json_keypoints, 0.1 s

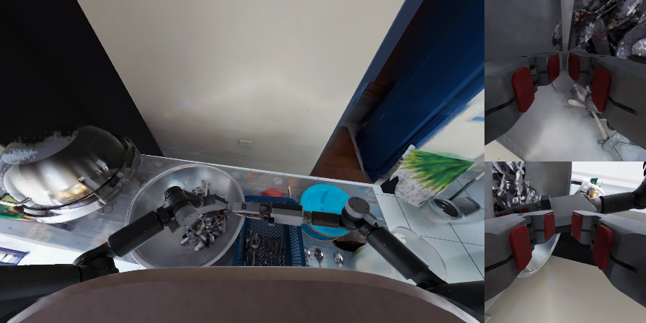R 362 29 229, 20 96 -19, -9 21 97, 32. L 434 93 28, 24 -32 -92, -3 94 -34, 21. Base. Head 0 50. Camera 78 0 888, 63 0 -77, 0 -100 0
{"right": {"points": [338.1, -86.7, 252.0, 364.5, 23.2, 204.1, 360.0, 34.0, 254.5]}, "left": {"points": [405.3, 131.8, 137.5, 433.4, 112.7, 20.6, 434.7, 74.1, 34.4]}, "base": [0.0, 0.0, 0.000], "head": [0.000, 0.878]}

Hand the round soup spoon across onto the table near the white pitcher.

{"right": {"points": [338.1, -86.7, 252.0, 364.5, 23.3, 204.8, 360.0, 33.9, 253.9]}, "left": {"points": [405.2, 131.9, 137.5, 433.4, 112.7, 20.7, 434.7, 74.2, 34.5]}}
